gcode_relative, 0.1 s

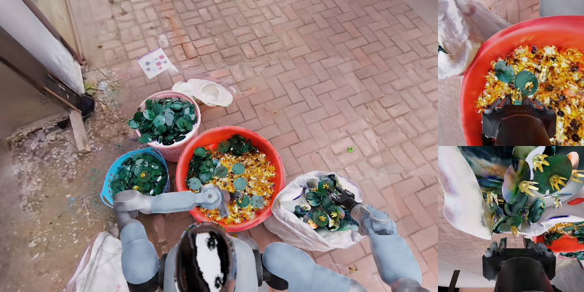R 304 -564 613, 69 17 -70, -24 97 1, 39. L 318 -153 463, 19 -53 -82, -20 80 -57, 21. Camera 43 -36 1774, 40 -1 -92, -5 -100 -1

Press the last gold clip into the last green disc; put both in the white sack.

T1 G91 G1 X0.7 Y17.4 Z6.5 A-0.5 B4.6 C-1.5 S39.8
T2 G91 G1 X4.6 Y4.3 Z3.6 A-3.8 B4.1 C4.1 S0.0
